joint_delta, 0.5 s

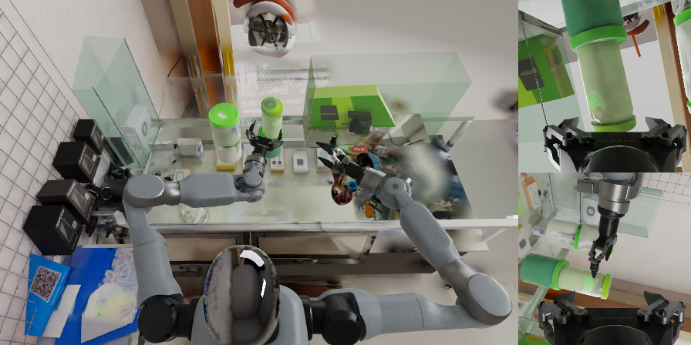R joints -111 -6 71 107 -14 27 7, 549 -231 289, 66 75 -9, -10 20 98, 101. L joints 149 69 -96 -96 88 10 62, 710 -62 249, 97 -24 -3, 24 95 20, 101. Camera -126 -41 1196, 54 2 -84, -1 -100 -2

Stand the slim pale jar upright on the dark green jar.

R500500500500500500500501 L453469479407481476561501
